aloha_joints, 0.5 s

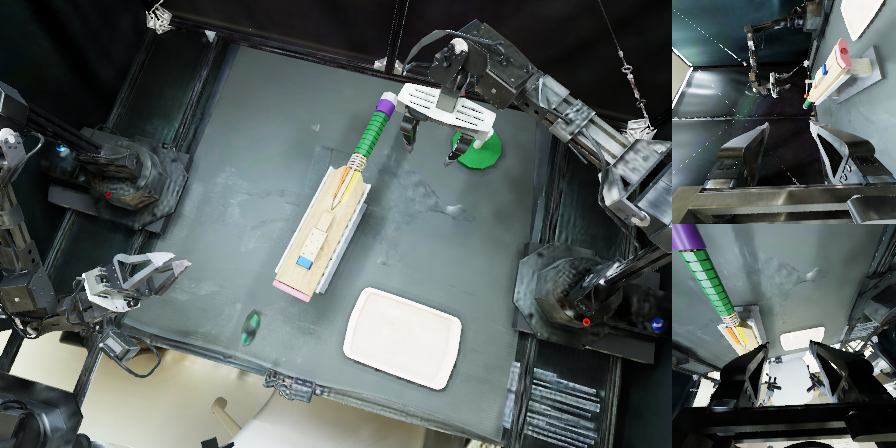R joints -31 10 -9 16 99 72, 137 -116 234, -31 -3 -95, -19 -98 9, 58. L joints -79 7 39 71 108 -49, -157 240 248, 60 -80 1, 0 -1 -100, 62. Camera -204 -40 936, 24 7 -97, 26 -97 0
[-1.387, 0.115, 0.679, 1.231, 1.894, -0.856, 0.99, -0.548, 0.179, -0.157, 0.277, 1.720, 1.262, 0.93]

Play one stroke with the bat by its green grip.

[-1.387, 0.115, 0.679, 1.231, 1.894, -0.856, 1.00, -0.572, 0.141, -0.112, 0.286, 1.707, 1.284, 0.95]
